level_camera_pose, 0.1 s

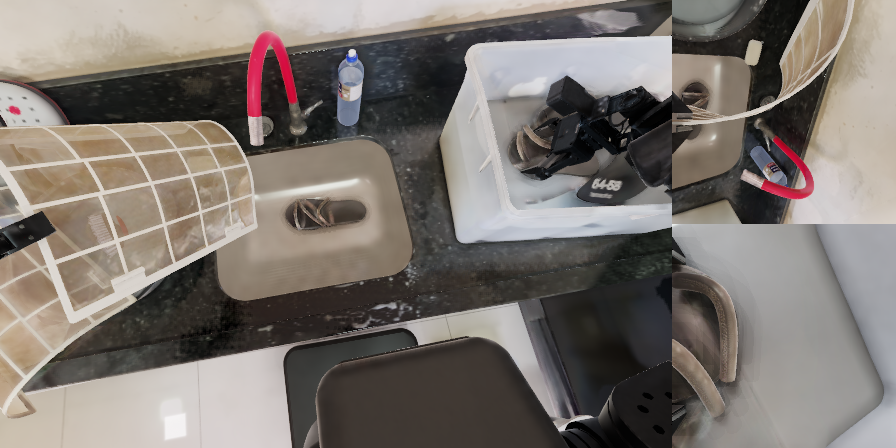R 419 638 358, -37 91 17, 41 -1 91, 95. L -348 363 109, 33 63 70, 87 -49 2, 3. Camera 775, 0 95 30, 100 0 0
R605659339463591517541499591095 L413591277533563570587451502003

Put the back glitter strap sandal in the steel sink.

R604660339463591517540500591054 L413591277533563570587451502000
